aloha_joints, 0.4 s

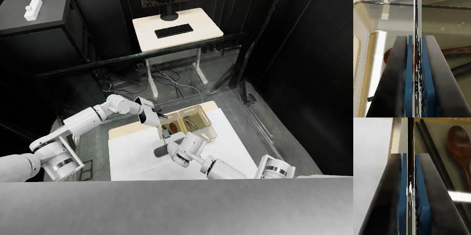R joints -73 111 38 -66 -27 57 40, 435 76 166, 66 26 -71, 38 -93 2, 3. L joints -124 -89 144 -60 -49 47 34, 551 78 163, 23 -61 -76, -93 -37 1, 3. Torso joints 283. Base. Camera 60 -1 887, 56 2 -83, -1 -100 -3
[-2.158, -1.559, 2.506, -1.055, -0.858, 0.816, 0.592, 0.03, -1.272, 1.937, 0.661, -1.160, -0.468, 0.992, 0.705, 0.04, 0.283, 0.000, 0.000, 0.000]

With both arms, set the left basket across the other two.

[-2.213, -1.605, 2.482, -0.935, -0.940, 0.813, 0.705, 0.00, -1.236, 1.941, 0.664, -1.134, -0.460, 0.999, 0.730, 0.00, 0.283, 0.000, 0.000, -0.002]
